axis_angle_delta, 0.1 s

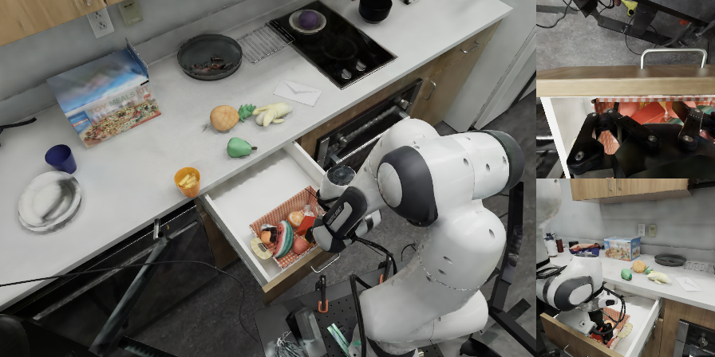R 347 15 109, 0 1 -100, -31 95 1, 88. Camera -86 351 1239, 51 -17 -84, -32 -95 0

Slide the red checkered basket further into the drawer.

position: -2.0 -0.5 0.5; rotation: -0.92 0.28 0.27 0.5
